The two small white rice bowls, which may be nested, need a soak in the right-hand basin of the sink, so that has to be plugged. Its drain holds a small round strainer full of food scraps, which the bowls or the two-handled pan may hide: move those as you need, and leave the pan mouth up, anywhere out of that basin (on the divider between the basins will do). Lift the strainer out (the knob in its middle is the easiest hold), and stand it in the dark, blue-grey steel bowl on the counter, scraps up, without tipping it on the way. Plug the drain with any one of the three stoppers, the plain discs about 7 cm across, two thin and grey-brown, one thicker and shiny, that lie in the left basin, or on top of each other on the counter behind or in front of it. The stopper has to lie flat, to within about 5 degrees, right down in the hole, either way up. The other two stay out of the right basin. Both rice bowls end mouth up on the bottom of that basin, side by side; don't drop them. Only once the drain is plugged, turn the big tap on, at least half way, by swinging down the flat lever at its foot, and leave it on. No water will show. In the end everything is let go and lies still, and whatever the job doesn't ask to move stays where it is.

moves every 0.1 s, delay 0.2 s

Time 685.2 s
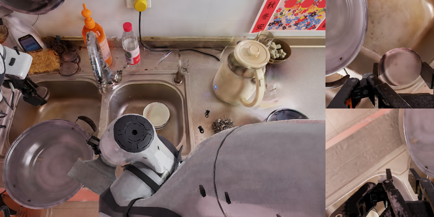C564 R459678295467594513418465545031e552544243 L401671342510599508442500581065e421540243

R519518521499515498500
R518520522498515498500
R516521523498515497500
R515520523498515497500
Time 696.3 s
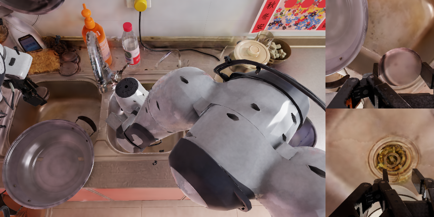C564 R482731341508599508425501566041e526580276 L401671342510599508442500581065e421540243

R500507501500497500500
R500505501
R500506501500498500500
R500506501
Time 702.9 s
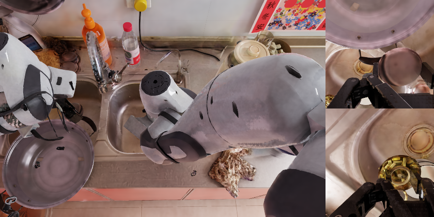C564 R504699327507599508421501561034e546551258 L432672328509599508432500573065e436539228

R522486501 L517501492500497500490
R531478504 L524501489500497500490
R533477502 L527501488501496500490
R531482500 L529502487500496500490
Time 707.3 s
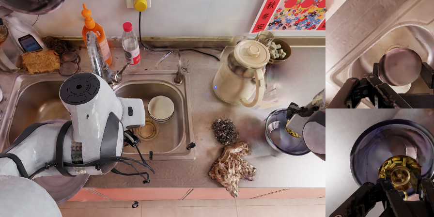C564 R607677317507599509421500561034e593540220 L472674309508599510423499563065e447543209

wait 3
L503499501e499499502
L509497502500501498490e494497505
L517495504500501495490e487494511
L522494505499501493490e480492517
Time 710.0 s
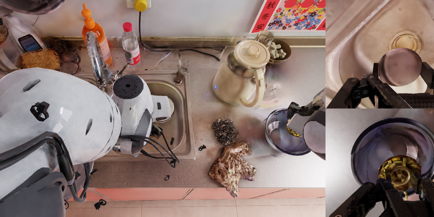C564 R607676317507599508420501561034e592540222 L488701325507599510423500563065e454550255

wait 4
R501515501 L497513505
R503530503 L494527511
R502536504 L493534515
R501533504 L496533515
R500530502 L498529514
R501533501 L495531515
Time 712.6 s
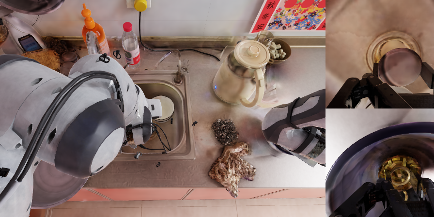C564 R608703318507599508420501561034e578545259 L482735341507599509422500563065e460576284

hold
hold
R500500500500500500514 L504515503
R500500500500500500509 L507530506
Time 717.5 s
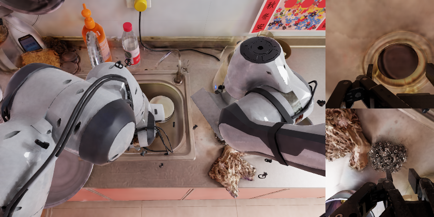C564 R551671322509599505449501586031e583538230 L485749343507599509422500563079e462588290

L497466490
L497465489
L499468486
L500470484
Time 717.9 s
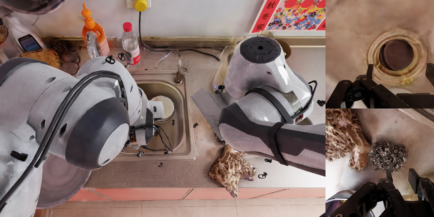C564 R551671322509599505449501586031e583538230 L485739341508599509423500563079e461580286

L500468481
L500478487
L500478487
L500476487
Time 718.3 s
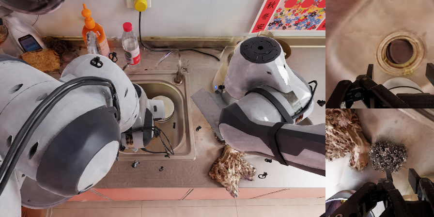C564 R551671322509599505449501586031e583538230 L485726335508599509423500563079e460568277

L502465482
L501475486
L499479488
L499476488
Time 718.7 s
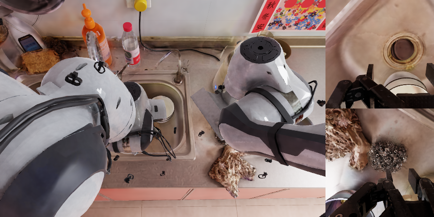C564 R551671322509599505449501586031e583538230 L486715330508599509423500563079e458559267

L503465483
L502474486
L494479490
L491476491500498501500
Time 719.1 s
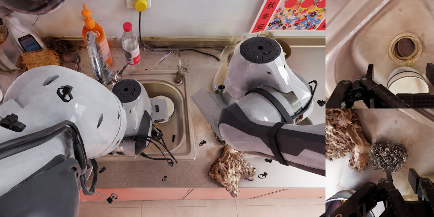C564 R551671322509599505449501586031e583538230 L487704325508599509423500563079e454551257

L492465484
L495477488
R497502501500501500500 L484487493499497501500
R494504502 L476487496499494502500
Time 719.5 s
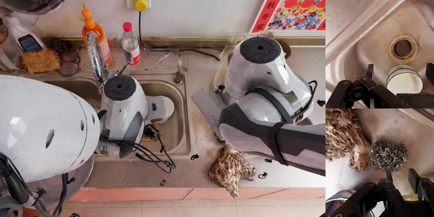C564 R551671322509599505449501586031e583538230 L484693320508599509422500562079e444544247

R492505503501501501500 L471478492498494501500
R495503503 L480482493499496500500
R490506504500502501500 L480486494499496501500
R484511505501504502500 L478487494499495502500
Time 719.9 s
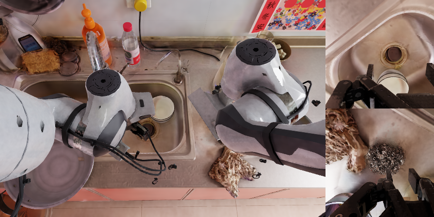C564 R549673323509599506450499587031e581538233 L474686318506600508417501556079e432540242

R478515508501504502500 L471479493498494500500
R476517509502504502500 L468478492498494499500
R474516511502505502500 L470482491498495501500
R482511507501503502500 L483491495499497501500
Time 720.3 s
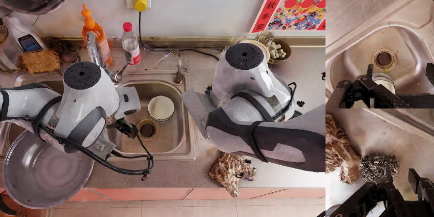C564 R541678326506600508455496589031e576539238 L463679316504600506412501548079e420539235

R482513507501503502500 L483490496499497501500
R478513510502505503500 L477489494499495501500
R469520511502506503500 L468483493499494500500
R468522511501505502500 L468482492499494500500
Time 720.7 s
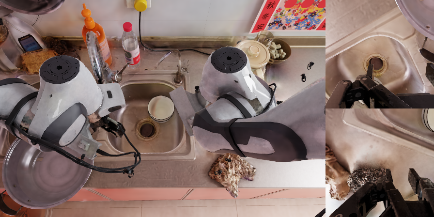C564 R533683329503599510461492592031e568541245 L453675315501600504409499542079e411539227

R471519512502505503500 L469486492498495500500
R472518512502506503500 L471486494498495501500
R472520511502506503500 L470485493498495501500
R471521511502505503500 L469485493499495501500
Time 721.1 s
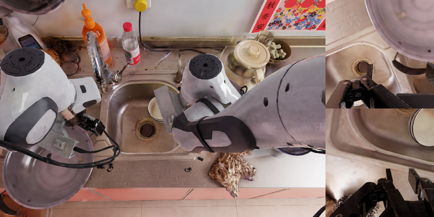C564 R521691334501599513469488594031e557545254 L440668312501600502406500534079e403541216

R472521511502505503500 L469486493499494500500
R477525511502505502500 L470487493499496500500
R480527512502505502500 L470487493499498500500
R482527511502505503500 L473488494499498500500
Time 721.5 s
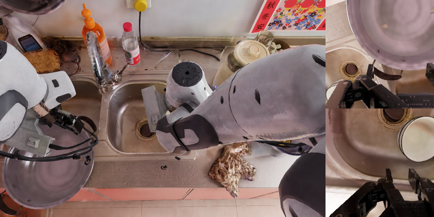C564 R510700338498599516476484596031e547552261 L426662310500600501404499526079e399544205

R488518507501503502500 L483492496e492507487
R492514505 L489495497e492506492
R494512505 L491495498
R494515505 L490495497
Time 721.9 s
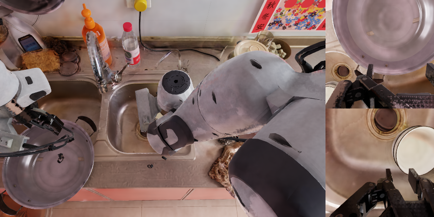C564 R505708341497598519481481596031e541558266 L418658308499600500403499524079e397547199

R495514505 L491496498
R496510503 L494498498
R497505501 L498498499
R497505501 L500498499
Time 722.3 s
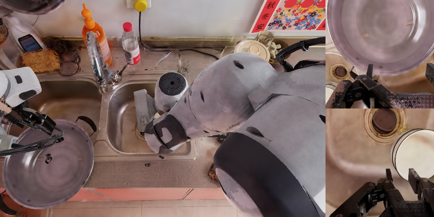C564 R503714343497598519481481596031e538562270 L413657308499600500403499524079e396548197

R497506502 L500499499
R496509503
R497509503 L500500499
R497506502 L500500499
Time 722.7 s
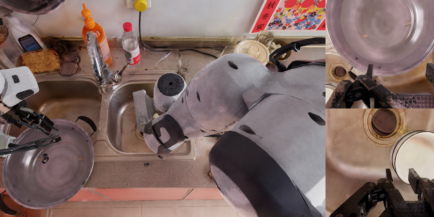C564 R502716344497598519481481596031e537564271 L412656307499600500403499524079e396548196

R498502501
R499501500
hold
hold
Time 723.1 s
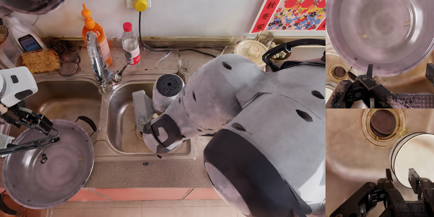C564 R502717345497598519481481596031e536565272 L412656307499600500403499524079e396549196

hold
hold
hold
hold
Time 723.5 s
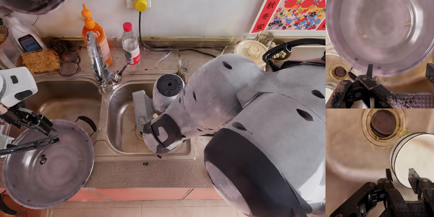C564 R502717344497598518481481596031e536565272 L412656307499600500403499525079e396549196

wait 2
R499510502
R499520504
R498524505
R498521505
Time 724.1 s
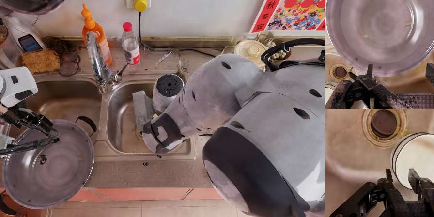C564 R502719345497598518481482597031e536567273 L412656307500600500403500525079e396549196

R498513503
R499511503
R500507502500500501468
R500503501500500501468
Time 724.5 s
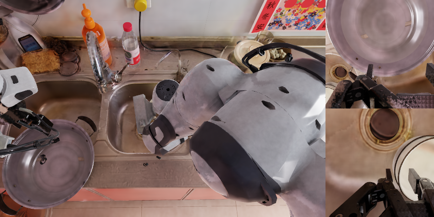C564 R501727346497598518481482597031e533573277 L412656307500600500403500525079e396549196

R500499501500500500471
R500499500501500500480
R499499500501500500489
R501499500500500500495
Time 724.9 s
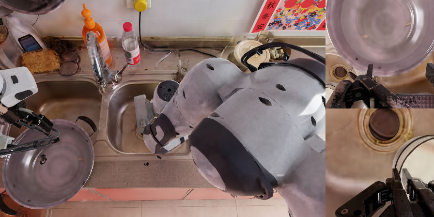C564 R501729347496598518481482597007e533575279 L412656307500600500403500525079e396549196

R500499501500500500495
R500499501500500500495
R500490500
R500481500
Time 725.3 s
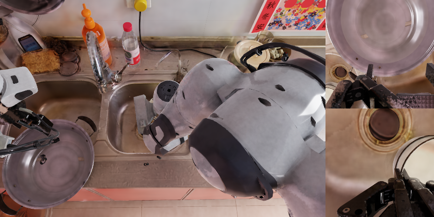C564 R501729347496598518481482597005e533574278 L412656307500600500403500525079e396549196

R500469499
R501464498
R501472499
R501482499
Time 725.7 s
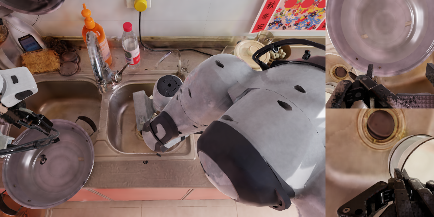C564 R501718347496598518482481596005e536568275 L412656307500600500403500525079e396549196

R501495500
hold
hold
hold
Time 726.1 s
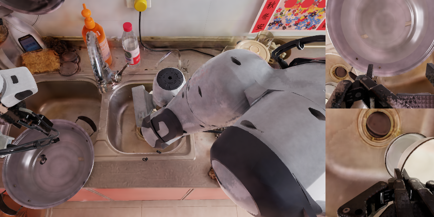C564 R501714347496598518481481596005e538564272 L412656307500600500403500525079e396549196

hold
R491500500500493499495
R482501501500486499495
R475503502500483500495
R476504503499482500495
R477504503499482499495
R475502503499482499495
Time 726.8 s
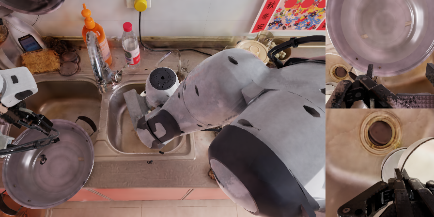C564 R494714347494598518462481590005e537565273 L412656307500600500403500525079e396549196

R474507503500482500495
R475513503499483500495
R479524504499490500495
R483527504500497500495
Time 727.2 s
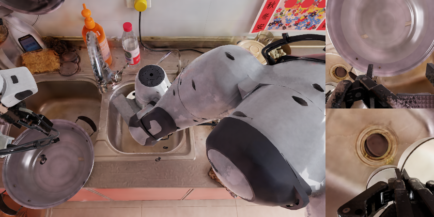C564 R484716347491598515438482577005e537569277 L412656307500600500403500525079e396549196

R487526503
R490520502500499500495
R494515503
R498513502
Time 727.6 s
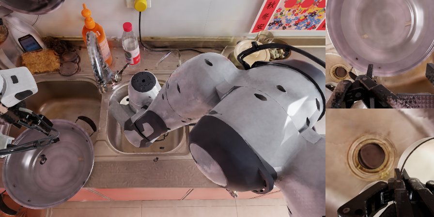C564 R477727348490599514433483573005e533578281 L412656307500600500403500525079e396549196

R499512500
R498508500
R498507501
R499507501
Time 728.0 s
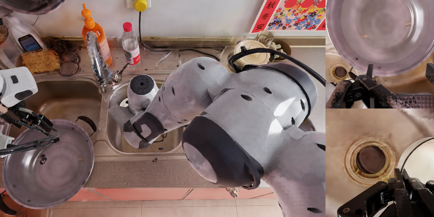C564 R477731349490599514433483573005e531582283 L412656307500600500403500525079e396549196

R499509500
R499508501
R499506501
R499503501
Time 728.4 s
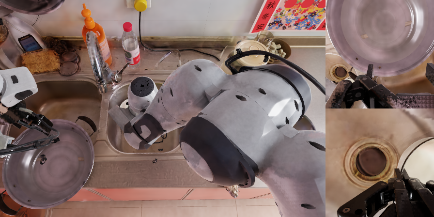C564 R477734349490599513433483573004e531584284 L412656307500600500403500525079e396549196

hold
hold
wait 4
R500502499500500500521
R500502499500500500521
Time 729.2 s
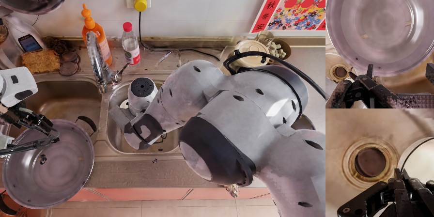C564 R477734349490599514433483573005e530585284 L412656307500600500403500525079e396549196

R499501499500500500521
R499498501501500500512
R501488499
R504479497
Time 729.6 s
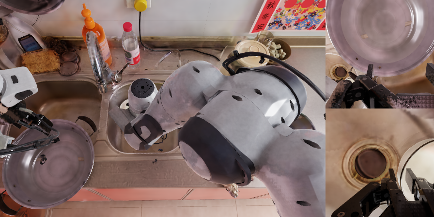C564 R476735349490598514433483572024e530585284 L412656307500600500403500525079e396549196

R504469495502494498500
R505466495504489496500
R503476497506486495500
R502485499507484494500
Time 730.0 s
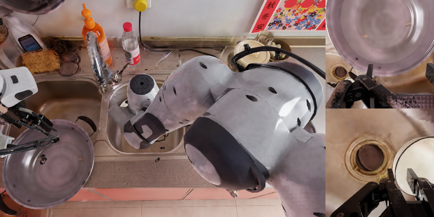C564 R477726348490598515429482568026e532579281 L412656307500600500403500525079e396549196

R501492501507484494474
R501490502507484494474
R502488501507484494476
R502488501507484494485
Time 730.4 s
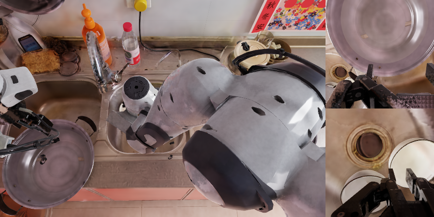C564 R477720348494597523413484547018e530574275 L412656307500600500403500525079e396549196

R501489500507483495495
R501489501507483495500
R502488501507484494500
R501488501507484494500
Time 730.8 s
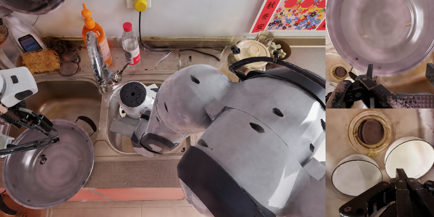C564 R477714348495595532402489519000e528571270 L412656307500600500403500525079e396549196

R499488500507484495500
R501489501507484495500
R502489501507483494500
R500488501507483494500
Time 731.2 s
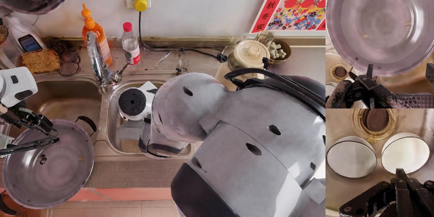C564 R477710349494592539400496496000e526569265 L412656307500600500403500525079e396549196

R500488500507484495500
R501488501507484495500
R501489501507483495500
R500489501507483495500
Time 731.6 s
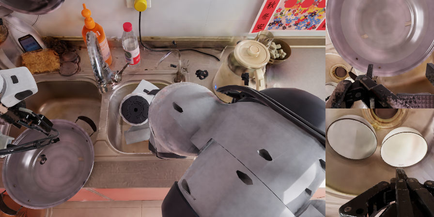C564 R477705349491588547405507468000e522568258 L412656307500600500403500525079e396549196

R500489501507483495500
R500489500507484495500
R500489501507484495500
R500489501507483494500
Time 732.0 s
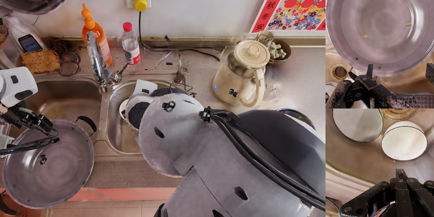C564 R477700349485584552417519447000e517571252 L412656307500600500403500525079e396549196

R500488501507483494500
R500487501507484495500
R500473502505489497500
R500458504503494499500e530463501
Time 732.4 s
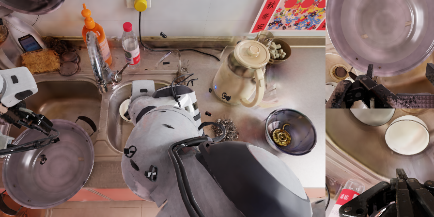C564 R476696350480580556433530432000e513573246 L412656307500600500403500525079e396549196

R499449508502498500500e546447508
R500452508
R491478517505502503500
R483494528509504505500e463533488
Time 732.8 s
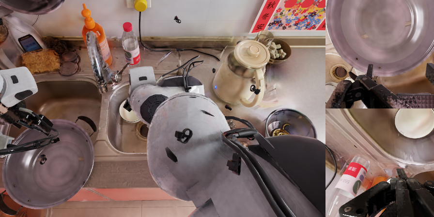C564 R476679352476578558439534429000e519564244 L412656307500600500403500525079e396549196

R479505531511504506500
R480503529508503505500
R486493529506502504500
R490495526503501503500
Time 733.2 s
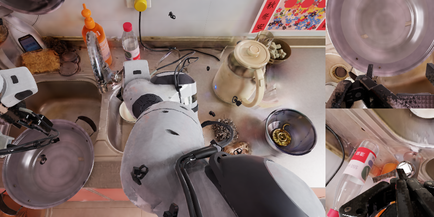C564 R469677363475570567433538436000e512572242 L412656307500600500403500525079e396549196

R489501519503501502500e496511512
R492502511
R494501509
R494499509
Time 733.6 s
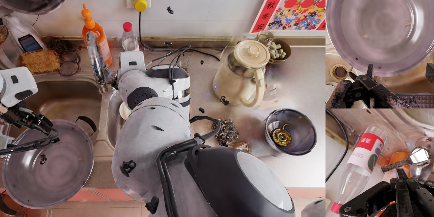C564 R465675373474565572431539439000e510578247 L412656307500600500403500525079e396549196

R495499511
R496500508
R496500505
R495500506
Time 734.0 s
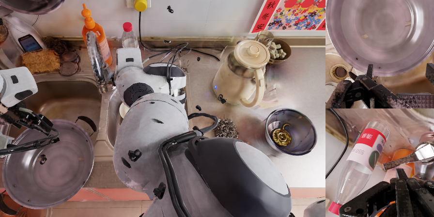C564 R463675376474564572431539440000e510578249 L412656307500600500403500525079e396549196

R497500505
R498500505
R498500504
R498500502
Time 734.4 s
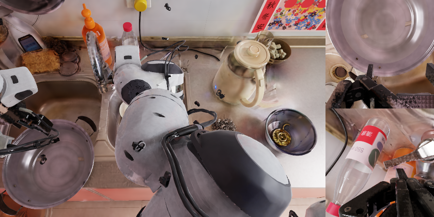C564 R462675378474564572431539440000e510579251 L412656307500600500403500525079e396549196

hold
hold
hold
R505503502
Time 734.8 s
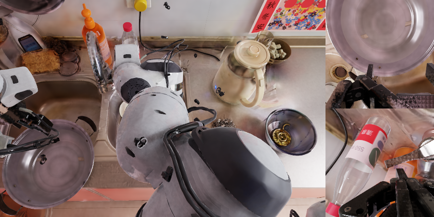C564 R461675379474564572431539439000e511579253 L412656307500600500403500525079e396549196

R510508504
R513511505
R512511505
R512511504
R512511502
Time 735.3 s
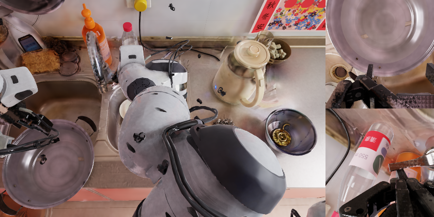C564 R465678380474565571431539439000e510581254 L412656307500600500403500525079e396549196

R508508501
R506507499
R505505499
R506506498
